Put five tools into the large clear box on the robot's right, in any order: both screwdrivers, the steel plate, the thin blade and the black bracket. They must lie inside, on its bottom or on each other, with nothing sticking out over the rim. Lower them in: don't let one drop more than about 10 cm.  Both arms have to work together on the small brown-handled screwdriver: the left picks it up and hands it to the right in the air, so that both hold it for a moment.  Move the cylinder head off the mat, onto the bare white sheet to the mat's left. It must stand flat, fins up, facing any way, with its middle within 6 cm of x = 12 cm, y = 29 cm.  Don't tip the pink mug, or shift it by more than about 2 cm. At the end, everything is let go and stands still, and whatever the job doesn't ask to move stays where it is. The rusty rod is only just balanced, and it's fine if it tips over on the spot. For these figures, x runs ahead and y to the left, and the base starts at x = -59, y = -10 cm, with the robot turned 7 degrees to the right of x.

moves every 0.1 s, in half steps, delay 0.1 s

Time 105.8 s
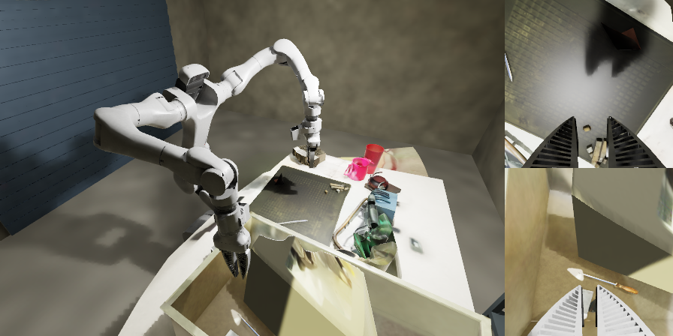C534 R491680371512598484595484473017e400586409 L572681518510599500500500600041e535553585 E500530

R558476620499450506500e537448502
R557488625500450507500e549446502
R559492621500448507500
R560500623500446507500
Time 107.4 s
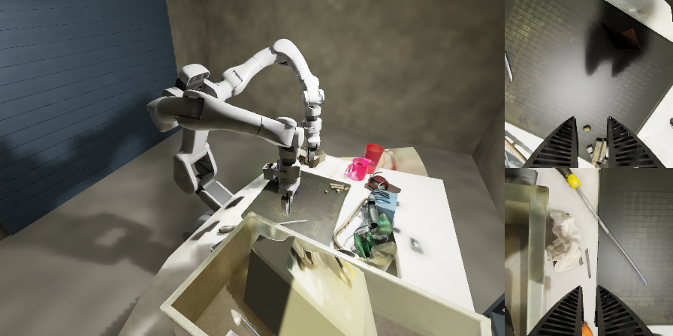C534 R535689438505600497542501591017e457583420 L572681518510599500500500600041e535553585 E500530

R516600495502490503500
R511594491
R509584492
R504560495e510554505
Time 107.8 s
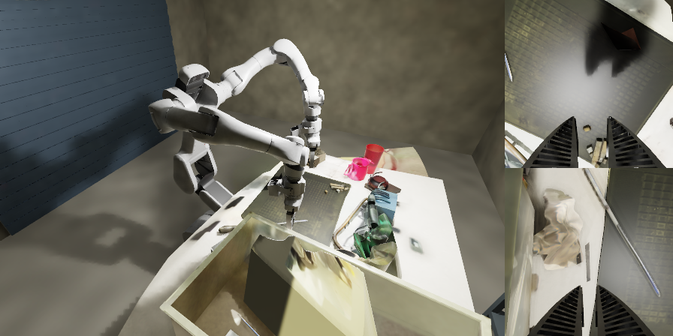C534 R539707435504600497538501592017e463595422 L572681518510599500500500600041e535553585 E500530

R502540499e506542501
R495522496
R494508499
hold
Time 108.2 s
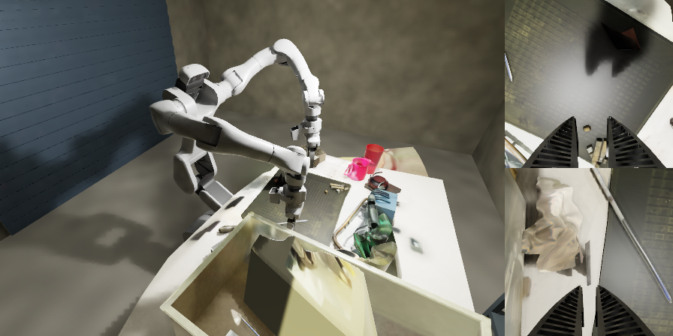C534 R540712435504600498538500592017e464601423 L572681518510599500500500600041e535553585 E500530

hold
R496512500
R496522500
R495534503
R497538502
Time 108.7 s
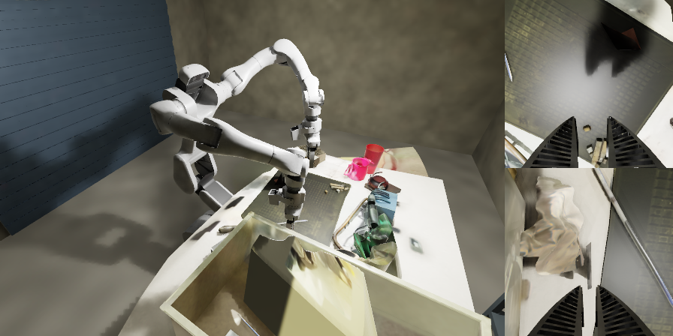C534 R539716435503600498537501593017e464603423 L572681518510599500500500600041e535553585 E500530

R496534500
R496528500
R497524499
R499520498
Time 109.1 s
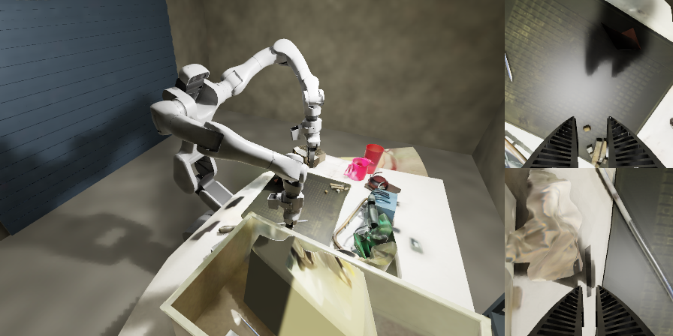C534 R538721435503600498537500593017e464605423 L572681518510599500500500600041e535553585 E500530

R498516497
R498512497
R498510497
R500512496
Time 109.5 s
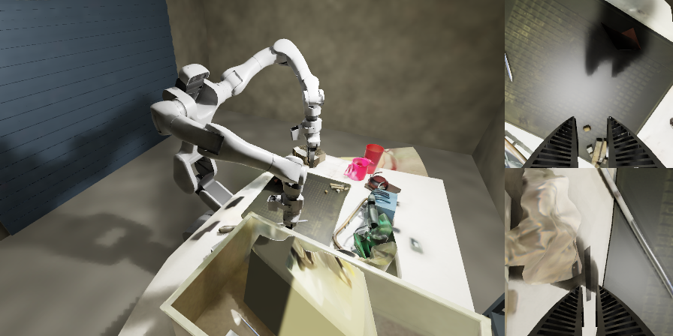C534 R538723435503600498537500593017e465607423 L572681518510599500500500600041e535553585 E500530

R500508496
R498506497
R498504497
R498504497
R498506497
R498508497
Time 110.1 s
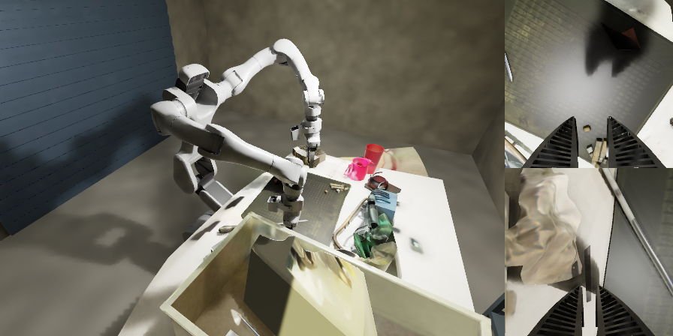C534 R538724435503600498537500593017e465607423 L572681518510599500500500600041e535553585 E500530

R499508498
R502508499
R501506497
R499504498
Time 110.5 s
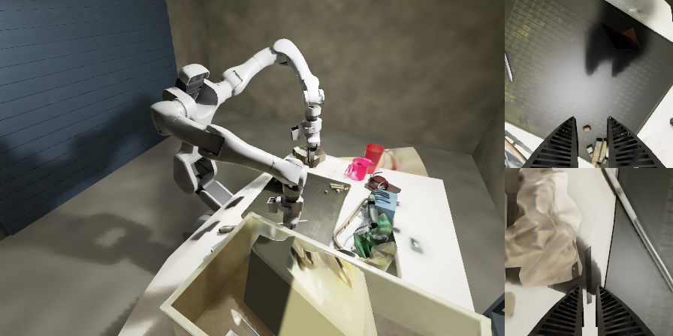C534 R538725435503600498537500593017e465608424 L572681518510599500500500600041e535553585 E500530

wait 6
R498502501
hold
R497504499
R497504499
hold
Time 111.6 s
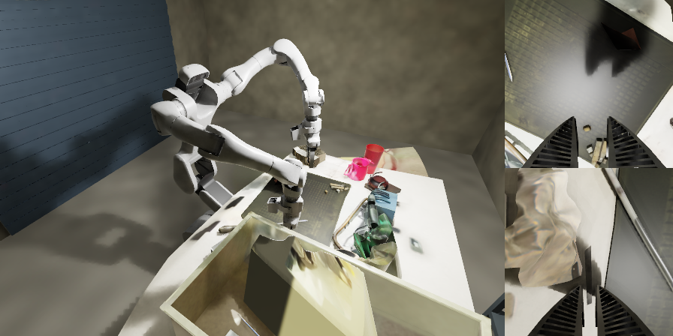C534 R538725435504600498537500593016e465608423 L572681518510599500500500600041e534553586 E500530

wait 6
R497504499500498500495
R497504499500498500495
R496500500500500500495
R497500499500500500495
R499494498498500501495
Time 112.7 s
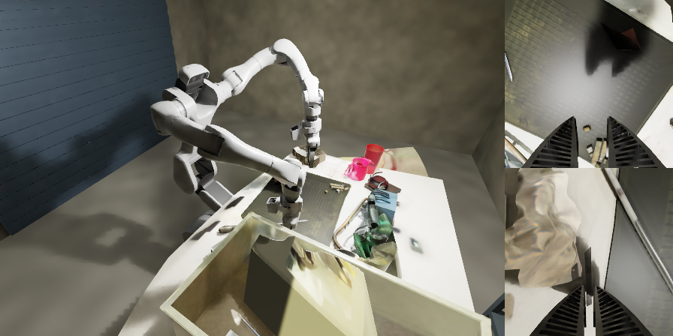C534 R538725435504600498537500593006e464608423 L572681518510599500500500600041e534553586 E500530

R500490500500500500495
R501480502500500500495
R502474503500500500495
R503464505500500500509
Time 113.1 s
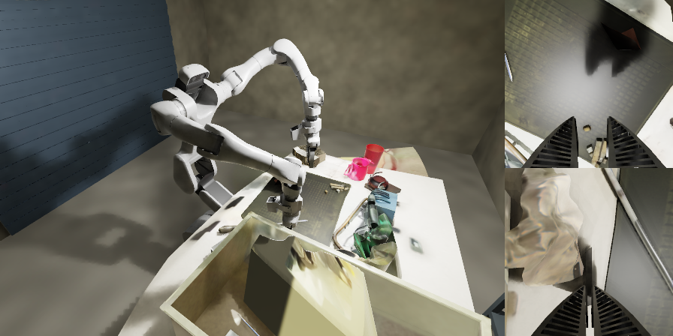C534 R538723435504600497537501593006e464606423 L572681518510599500500500600041e534553586 E500530

R501454509
R499456510
R498462511
R499476510
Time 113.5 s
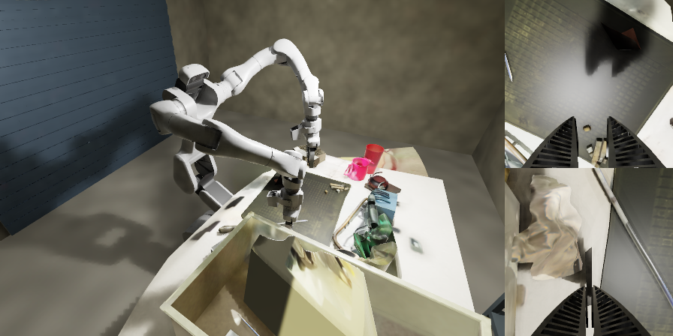C534 R538716436504600497537501593006e463602422 L572681518510599500500500600041e534553586 E500530

R502488506
R500494504
R500494504
R502494503
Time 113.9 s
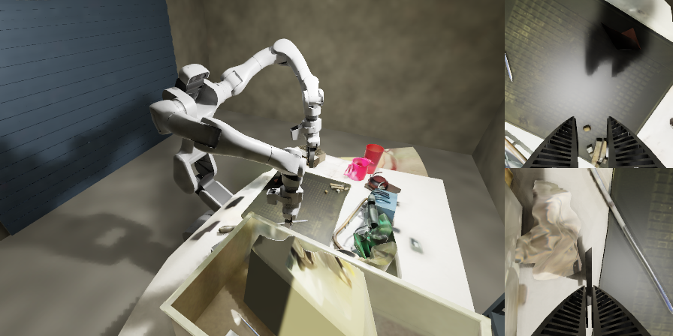C534 R537715436504600497537501593006e463601422 L572681518510599500500500600041e534553586 E500530

R502494503
R502496503
hold
hold
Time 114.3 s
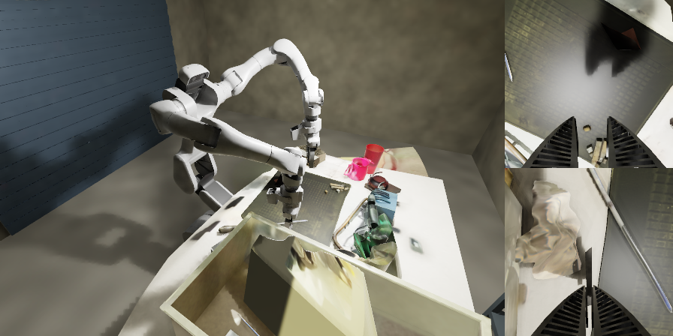C534 R538714437504600497537501593006e463600422 L572681518510599500500500600041e534553586 E500530

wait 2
R498486504
R495472508
R493442512
R490418514
R482396509499502498500
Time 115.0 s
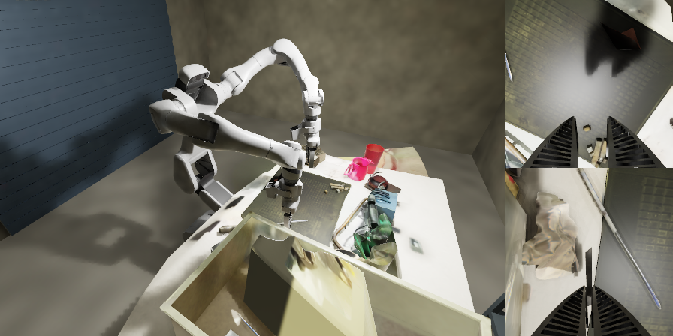C534 R536704440503600498537501593006e460593420 L572681518510599500500500600041e534553586 E500530

R473386503498506497500
R458396475494518494500e430432469
R442410451493528493500e411436465
R433436426493532493500
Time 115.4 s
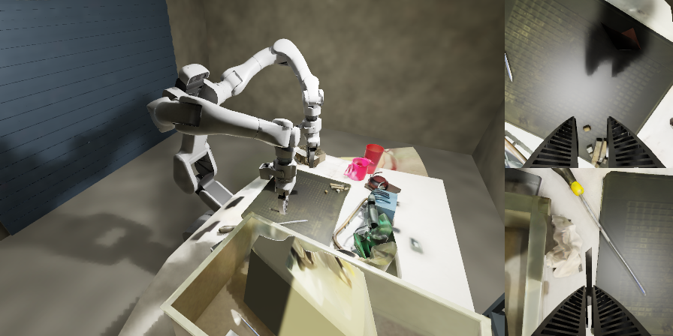C534 R526684437505600495547502588006e448582416 L572681518510599500500500600041e534553586 E500530

R435450406495532492500
R435468392496528493500
R440480384496524493500
R441490379497518495500
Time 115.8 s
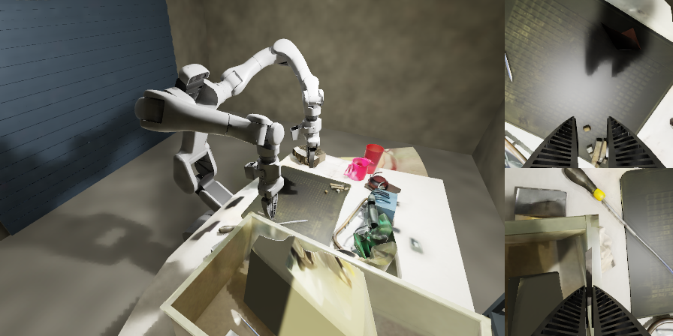C534 R513676417508599490563503578006e429578410 L572681518510599500500500600041e534553586 E500530

R440494377498516497500e427512490
R439502375498518497500e435514495
R444500379497516495500
R438514385497516495500
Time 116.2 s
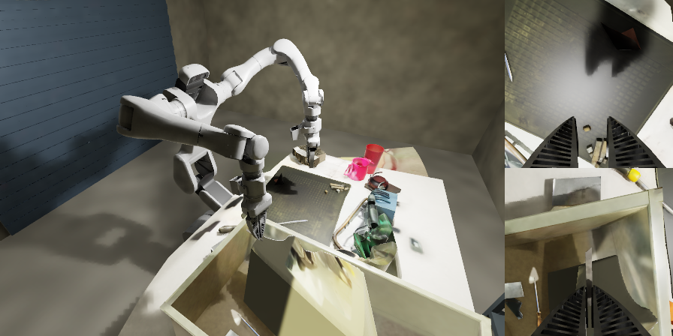C534 R501676392509599487571503570006e415582408 L572681518510599500500500600041e534553586 E500530

R431526390498518497500
R430540395498520497500
R429550398498520497500
R440570415499516498500
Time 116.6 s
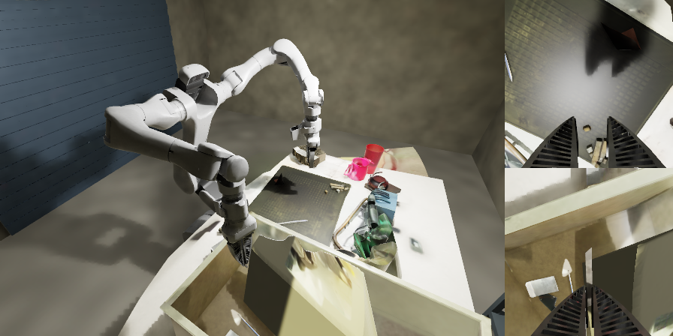C534 R488682370510598483580502560006e406589407 L572681518510599500500500600041e534553586 E500530

R451588424499512498500
R468606442500508500500
R482616454
R494610466
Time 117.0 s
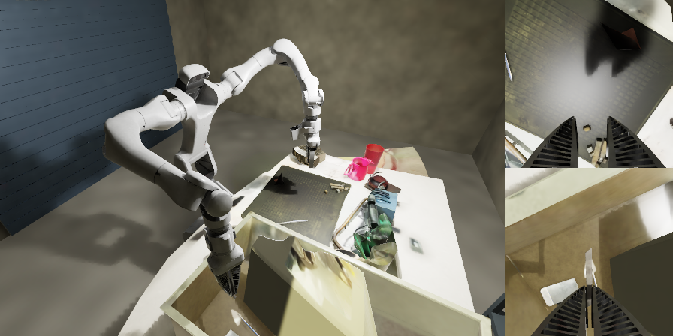C534 R482701357511598483583501556006e405596407 L572681518510599500500500600041e534553586 E500530

R497604473
R499582484
R498564489
R499542491
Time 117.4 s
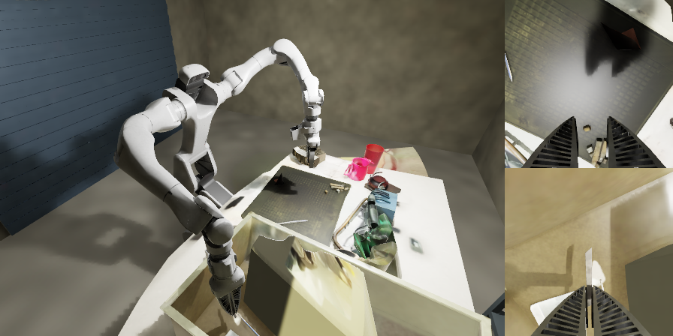C534 R482717354510598483583501555006e411601406 L572681518510599500500500600041e534553586 E500530

R500528493
R501514494500500500519
R500506496500500500519
R498502497498500501510
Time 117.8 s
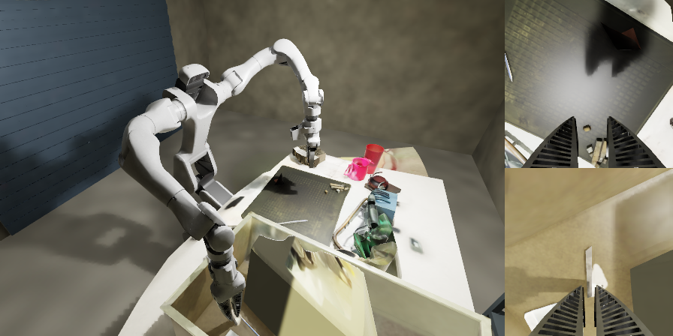C534 R482720353510598483584501555022e412602406 L572681518510599500500500600041e534553586 E500530

hold
hold
R501502494
R500502496
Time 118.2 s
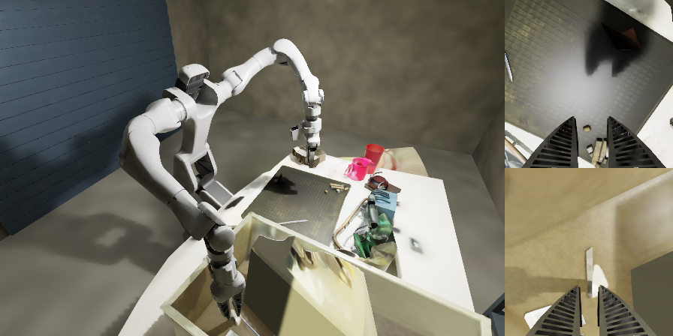C534 R482720353510598483583502555023e412602406 L572681518510599500500500600041e534553586 E500530

hold
hold
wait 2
R499490503
R499480503
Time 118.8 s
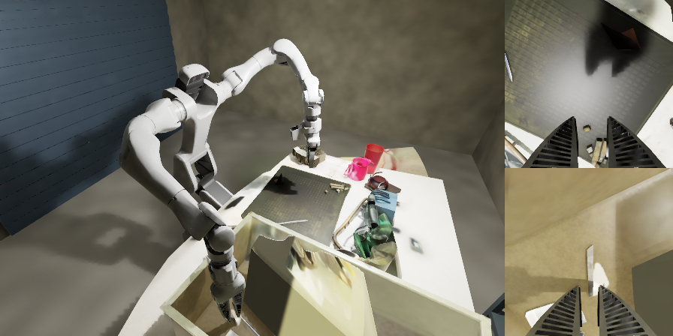C534 R482720353510598482583502555023e412602406 L572681518510599500500500600041e534553586 E500530

R499450506
R495428515
R497402525502500499515
R496386534502500499515
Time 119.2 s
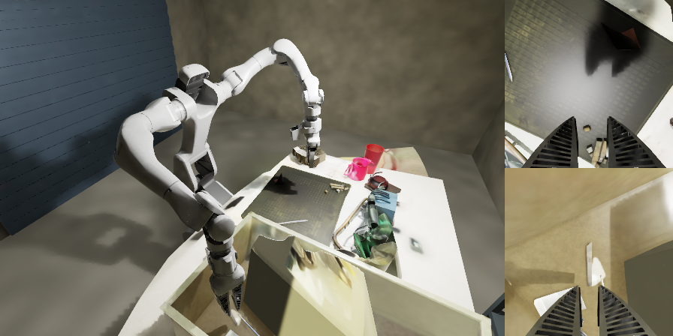C534 R481707355509598482583502555030e408598406 L572681518510599500500500600041e534553586 E500530

R510386548500494500508
R520392561500488500500
R536412577500478500500e492476503
R549428587498470501500e508474502
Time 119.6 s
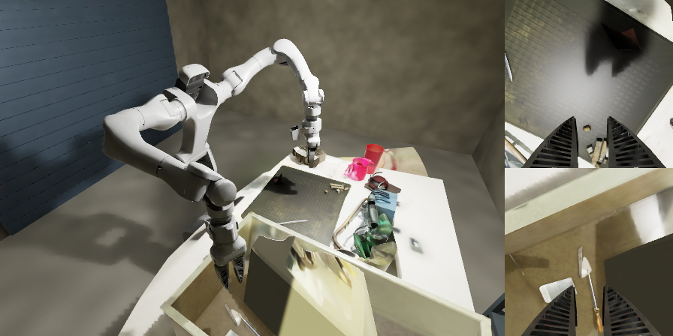C534 R485686367510598482579503562037e405591407 L572681518510599500500500600041e534553586 E500530

R562446600499466503500
R567454604498462504500
R566470610496460505500
R562480615496462505500
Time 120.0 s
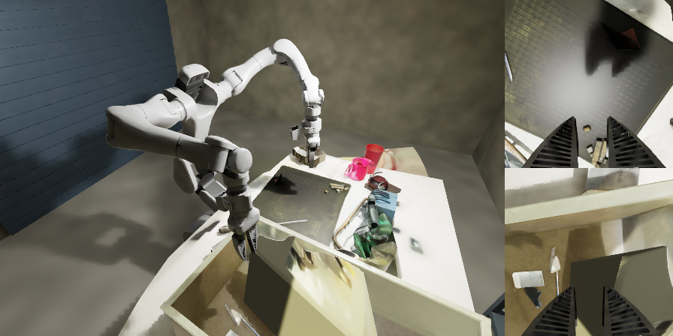C534 R498677387512598483561506579037e411585407 L572681518510599500500500600041e534553586 E500530

R561492620498464504500
R560500623500466504500
R554506624500468504500
R553508623498468504500
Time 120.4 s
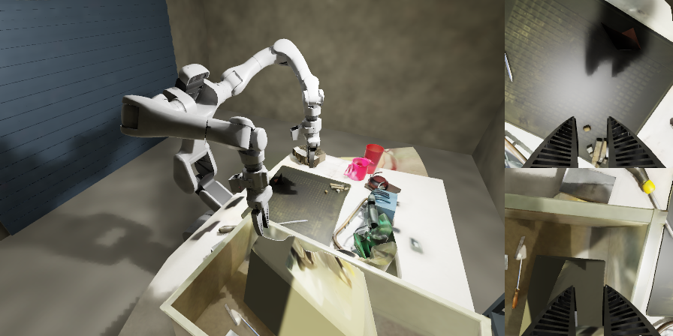C534 R511676411514598485540508591037e423579409 L572681518510599500500500600041e534553586 E500530

R529512619499466506500e561494510
R506516613499466506500e546500508
R463526600499468506500
R439526590498470504500
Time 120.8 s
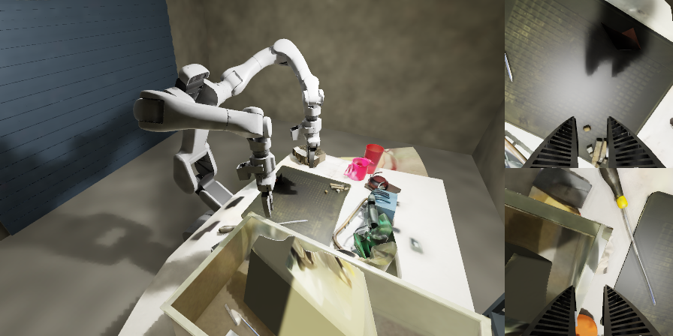C534 R512679435514598488516510598037e431577410 L572681518510599500500500600041e534553586 E500530

R419524581498470504500
R409524576497470502500
R411534565497474502500
R420542557499476503500
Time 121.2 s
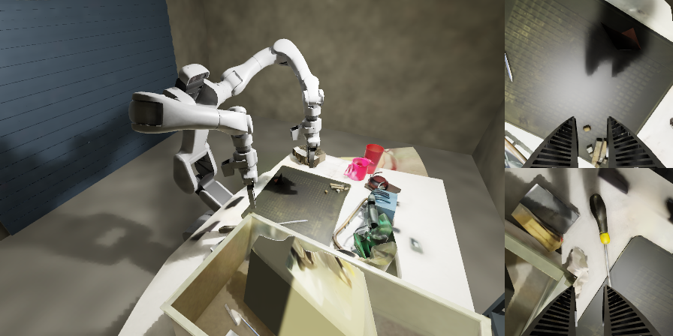C534 R495685451515598489495512599037e427579409 L572681518510599500500500600041e534553586 E500530

R443562537499484503500
R459578522499490503500
R477582508
R486580500
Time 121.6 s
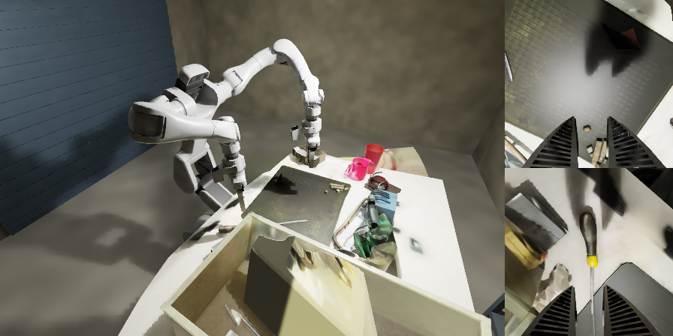C534 R488699455516598489486513598037e425586407 L572681518510599500500500600041e534553586 E500530

R490560499
R492540498
R494520499
R496508500
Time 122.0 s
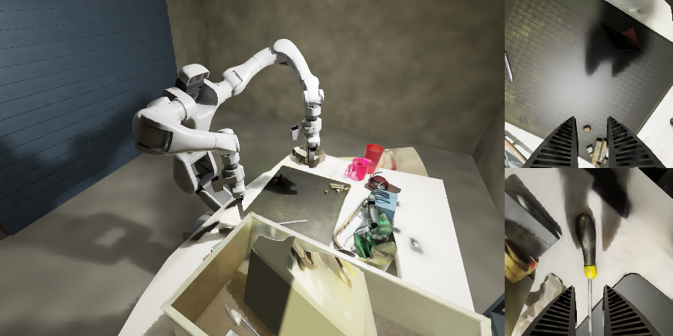C534 R487707455515598490486512598037e426591406 L572681518510599500500500600041e534553586 E500530

hold
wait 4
R498514497
R495528496
R495540496500502500500
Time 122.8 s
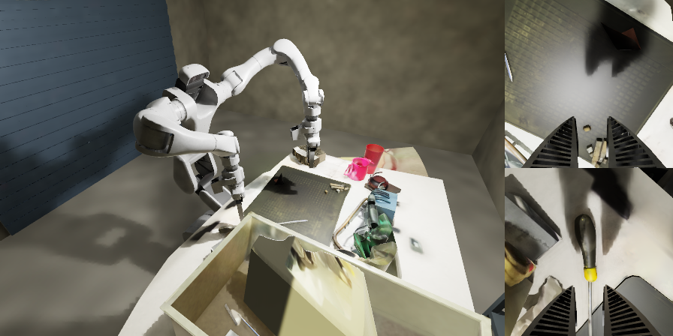C534 R487710454515598489486513598037e427593406 L572681518510599500500500600041e534553586 E500530

R496540498
R497536499
R497530499
R497524499
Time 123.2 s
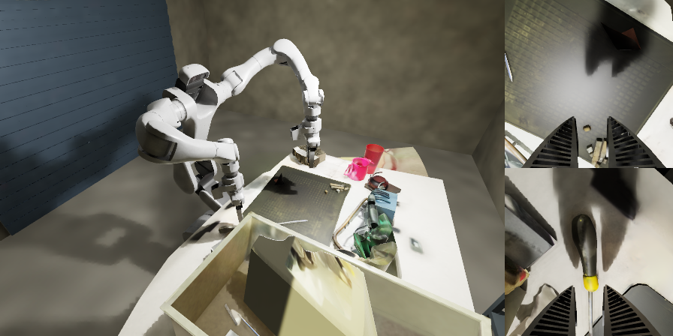C534 R486717454515598489487513598037e427597406 L572681518510599500500500600041e534553586 E500530

R498516501
R500512500
R502512499500502500500
R502512499
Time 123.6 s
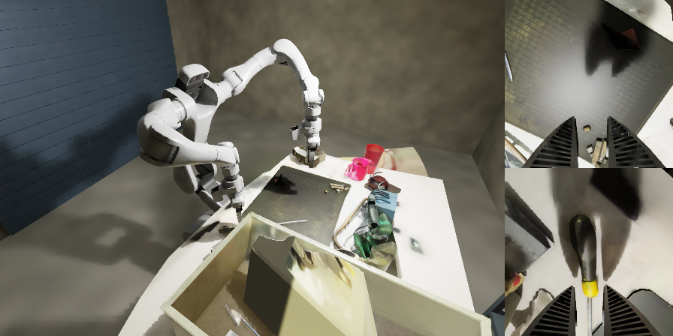C534 R486720454515598489488513598037e428599406 L572681518510599500500500600041e534553586 E500530

R501512497
R501512497
R500512500
R500506500501500502463
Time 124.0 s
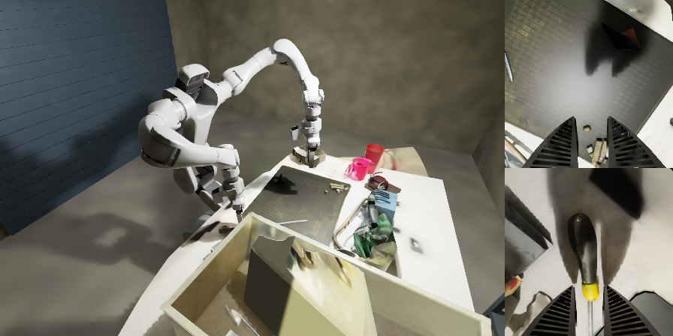C534 R487722453515598489488513598037e428600406 L572681518510599500500500600041e534553586 E500530

R500502500501500502463
R500500500500500500479
R500500500500500500480
R498500501500500500480
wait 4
R496492500
R494484502
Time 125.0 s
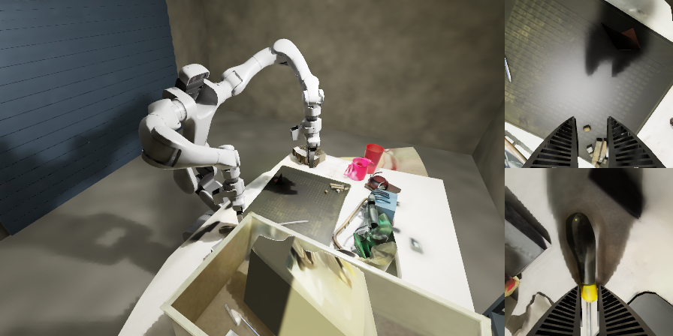C534 R487722454515598490488512599022e428599406 L572681518510599500500500600041e534553586 E500530

R491456501
R488434503499500498490
R494404506500498493490
R499384510500498488490
